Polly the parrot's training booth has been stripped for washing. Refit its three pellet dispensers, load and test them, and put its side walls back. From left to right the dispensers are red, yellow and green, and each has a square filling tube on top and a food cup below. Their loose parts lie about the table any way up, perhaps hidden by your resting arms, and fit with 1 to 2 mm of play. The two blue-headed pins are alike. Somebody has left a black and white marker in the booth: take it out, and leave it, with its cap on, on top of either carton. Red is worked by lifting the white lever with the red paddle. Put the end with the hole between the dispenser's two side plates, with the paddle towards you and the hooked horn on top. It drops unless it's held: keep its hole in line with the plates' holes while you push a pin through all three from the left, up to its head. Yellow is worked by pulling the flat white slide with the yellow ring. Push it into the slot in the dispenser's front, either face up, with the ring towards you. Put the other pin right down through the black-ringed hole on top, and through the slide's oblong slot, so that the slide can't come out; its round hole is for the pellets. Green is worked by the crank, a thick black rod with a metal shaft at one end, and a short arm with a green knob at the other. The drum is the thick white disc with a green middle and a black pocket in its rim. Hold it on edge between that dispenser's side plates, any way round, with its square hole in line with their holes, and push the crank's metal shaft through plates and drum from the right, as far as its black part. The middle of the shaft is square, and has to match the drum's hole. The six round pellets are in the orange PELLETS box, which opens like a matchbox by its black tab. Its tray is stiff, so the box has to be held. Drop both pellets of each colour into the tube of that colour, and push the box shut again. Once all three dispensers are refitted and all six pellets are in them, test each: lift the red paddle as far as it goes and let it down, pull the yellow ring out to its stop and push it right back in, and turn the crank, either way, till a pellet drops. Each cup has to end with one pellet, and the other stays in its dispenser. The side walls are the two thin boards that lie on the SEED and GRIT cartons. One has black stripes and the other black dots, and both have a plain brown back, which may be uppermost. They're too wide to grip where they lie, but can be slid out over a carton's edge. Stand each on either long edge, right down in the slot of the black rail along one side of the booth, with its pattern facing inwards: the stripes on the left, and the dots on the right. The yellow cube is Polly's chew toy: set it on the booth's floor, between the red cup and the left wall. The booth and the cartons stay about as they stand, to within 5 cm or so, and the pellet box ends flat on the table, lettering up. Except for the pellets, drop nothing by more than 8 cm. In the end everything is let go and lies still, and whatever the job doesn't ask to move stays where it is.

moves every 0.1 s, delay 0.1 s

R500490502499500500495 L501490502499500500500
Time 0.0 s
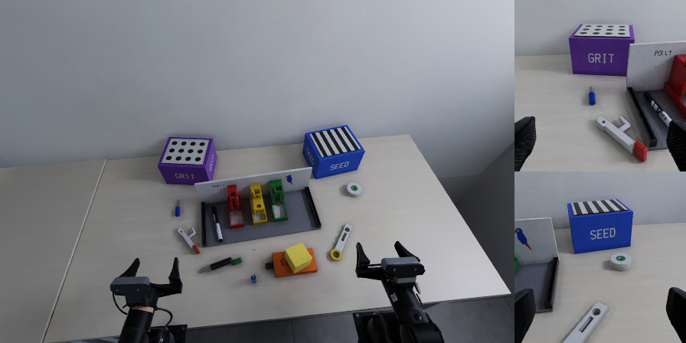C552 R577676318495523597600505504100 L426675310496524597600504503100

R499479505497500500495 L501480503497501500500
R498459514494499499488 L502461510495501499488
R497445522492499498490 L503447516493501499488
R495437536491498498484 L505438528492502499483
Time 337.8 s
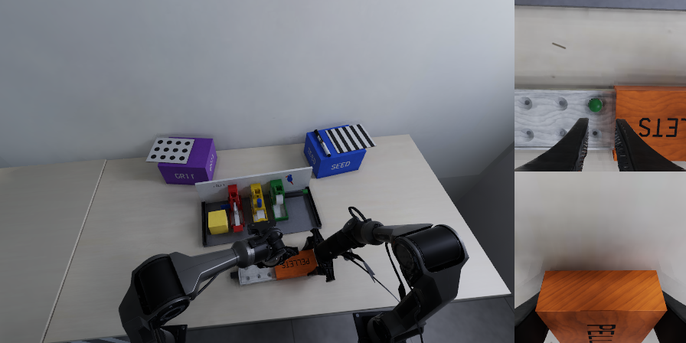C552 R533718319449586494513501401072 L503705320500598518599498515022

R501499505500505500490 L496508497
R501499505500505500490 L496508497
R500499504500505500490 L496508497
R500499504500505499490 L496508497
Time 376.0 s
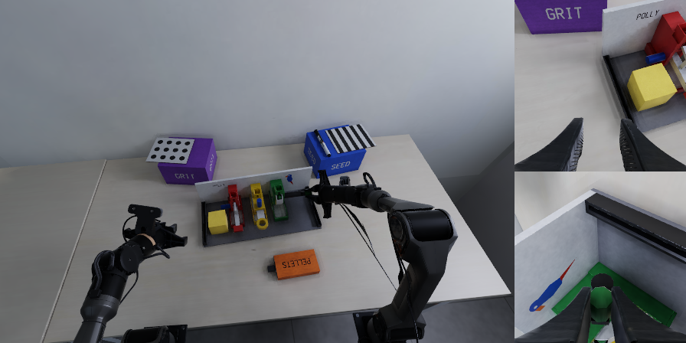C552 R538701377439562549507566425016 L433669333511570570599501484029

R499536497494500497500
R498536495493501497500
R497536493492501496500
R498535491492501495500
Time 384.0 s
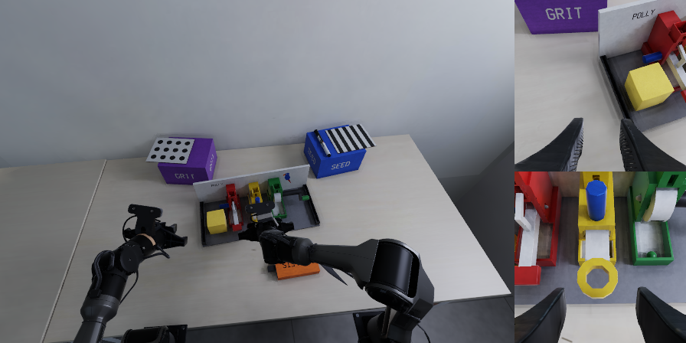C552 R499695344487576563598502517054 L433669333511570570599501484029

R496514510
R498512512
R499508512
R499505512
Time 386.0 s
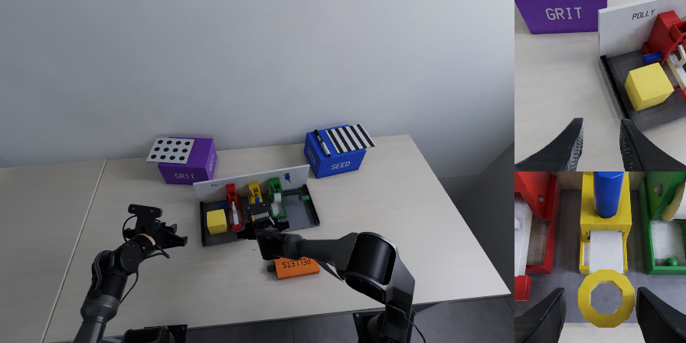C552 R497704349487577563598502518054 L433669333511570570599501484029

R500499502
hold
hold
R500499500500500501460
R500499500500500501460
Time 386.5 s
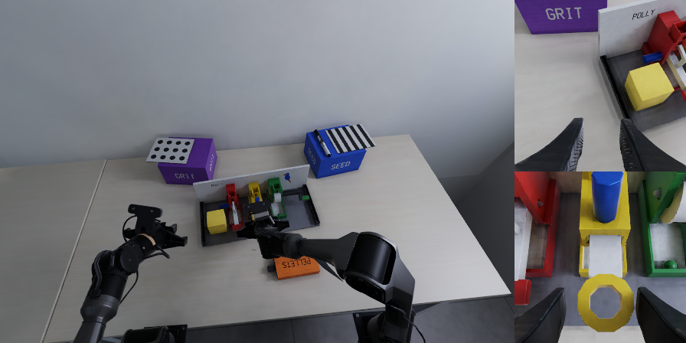C552 R497704350486577563598503518040 L433669333511570570599501484029

R500499500500500500460
R500499500500500500463
R500499500500500500463
R500499500500500501463
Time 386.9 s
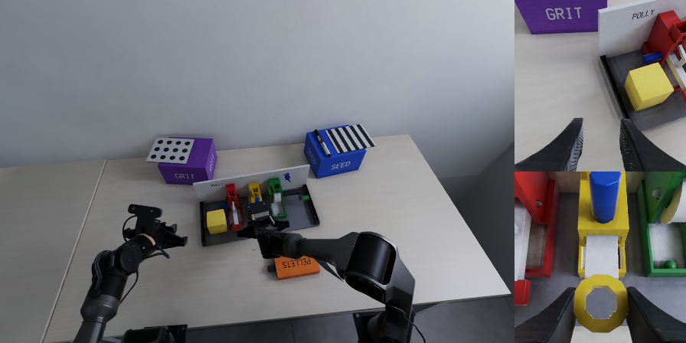C552 R497704350487577563598503518038 L433669333511570570599501484029

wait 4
R501500497
R502500493
R502500490
R502500487
R502500488
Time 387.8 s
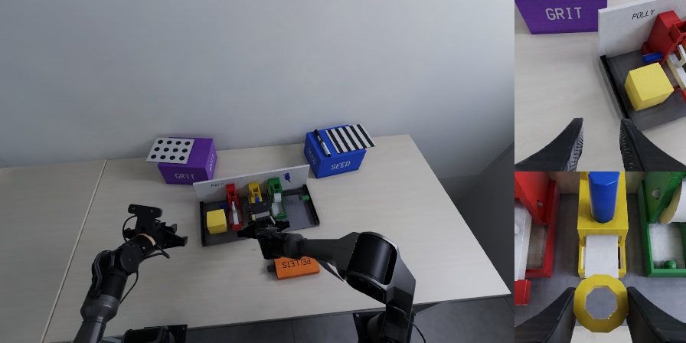C552 R497704349486576563598503518038 L433669333511570570599501484029

R502500487
R503500488
R502500489
R502500488
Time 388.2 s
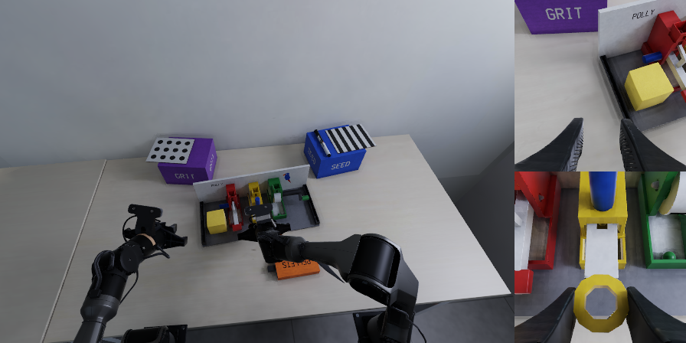C552 R497704347485576563598504518038 L433669333511570570599501484029

R503500487
R503500489
R502500492
R502500495
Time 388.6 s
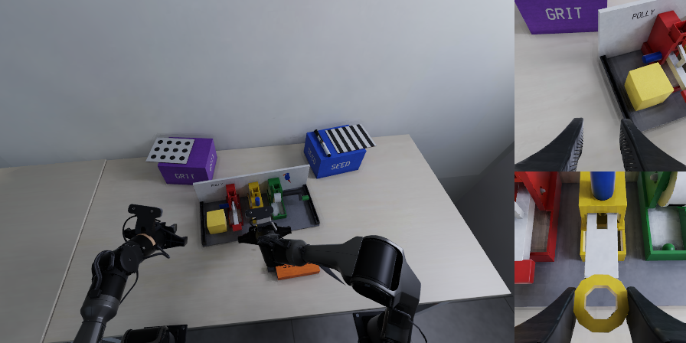C552 R498704345485576563598505517038 L433669333511570570599501484029

R502500495
R502500495
R502500495
R502500495
R502500495
R502500495
R502500495
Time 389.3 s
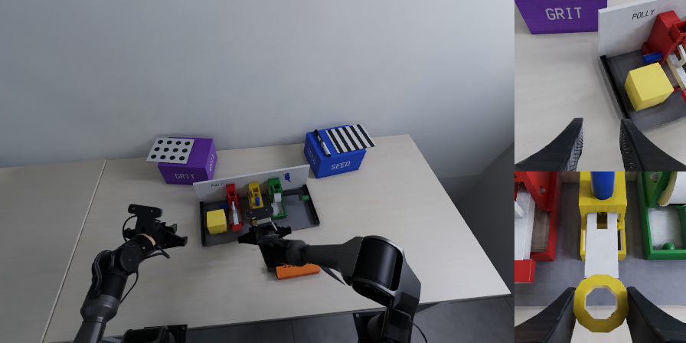C552 R498704344485576563598504517038 L433669333511570570599501484029

R502500496
R501500498
hold
hold
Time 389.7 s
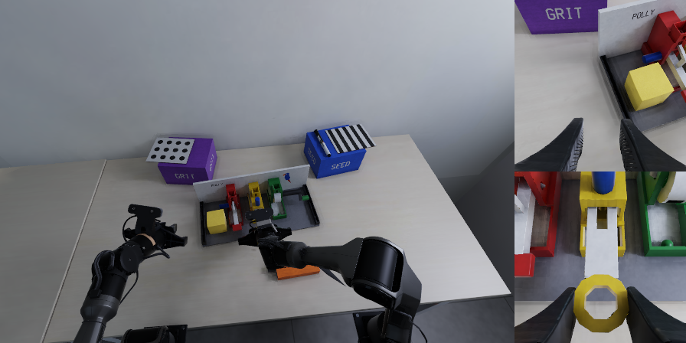C552 R498704343486576563598504518038 L433669333511570570599501484029

hold
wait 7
R500500504
R500500508
R499499511
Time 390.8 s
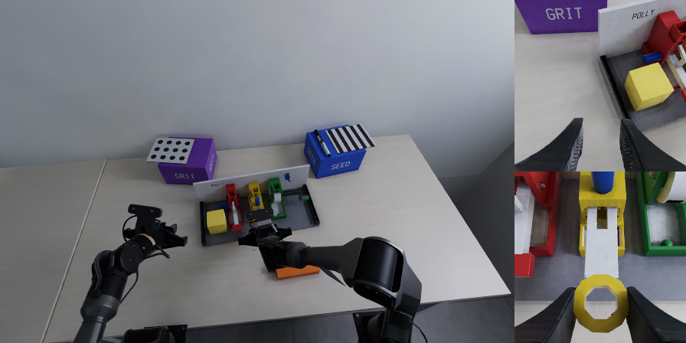C552 R498704343486576563598503518038 L433669333511570570599501484029

R497499514
R497499512
R497500512
R497500512
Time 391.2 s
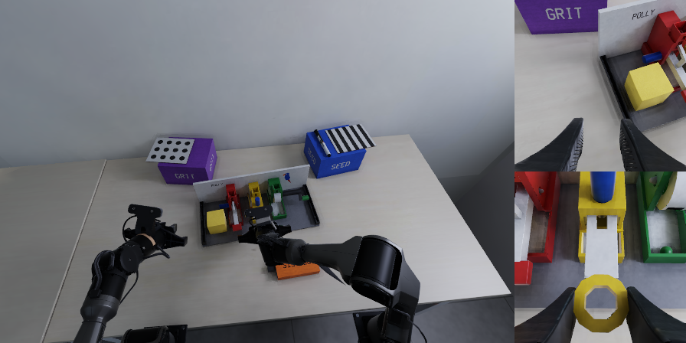C552 R498704346486577563598502518038 L433669333511570570599501484029

R497500512
R497500513
R497500513
R497500512
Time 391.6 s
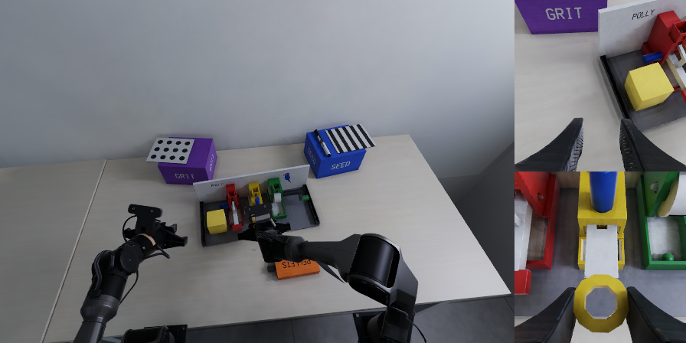C552 R497704348486577563598502518037 L433669333511570570599501484029

R497500509
R498500507
R498500506
R498500506
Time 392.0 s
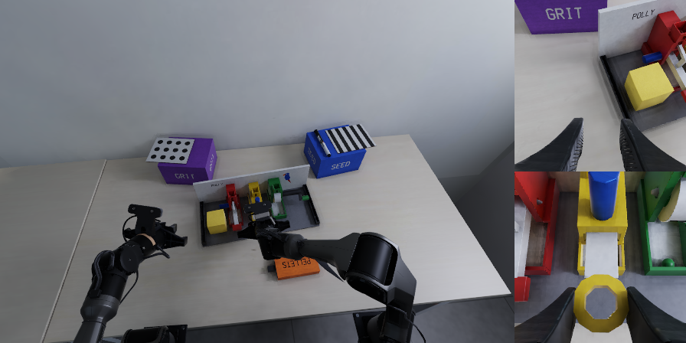C552 R497704349487577563598502518037 L433669333511570570599501484029

R498500505
R498500505
R498500504
R498500504
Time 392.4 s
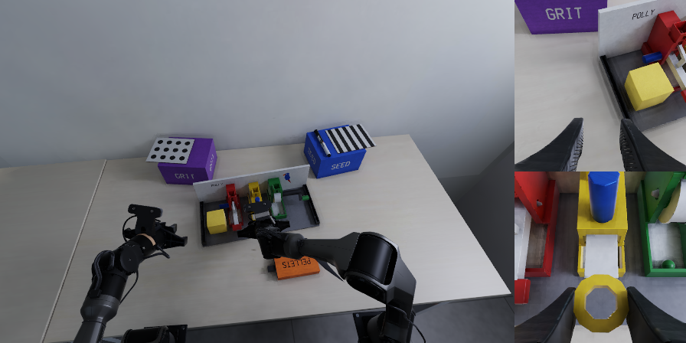C552 R497704350486577563598503518037 L433669333511570570599501484029

R498500504
R498500503
R498500503
R498500503
R498500503
R498500503
R499500503
R499500503
R499500502
R499500503
R499500503500500500522
R499500503500500500522
R499500503500500500518
